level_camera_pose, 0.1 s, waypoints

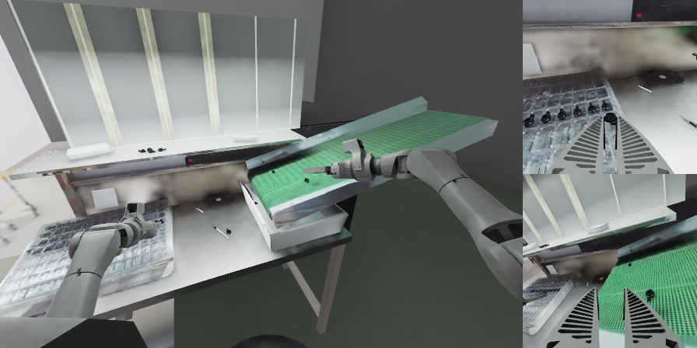R 190 367 752, -68 37 63, 73 32 60, 44. L -447 581 691, -12 55 83, 99 1 14, 19. Base. Camera 695, 0 45 89, 100 1 0
R548592438432537563573532560044 L388645423488555583599501514019 B500500500

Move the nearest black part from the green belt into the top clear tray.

R548592438432537563573532560045 L387650430487548587599500515015 B500499500
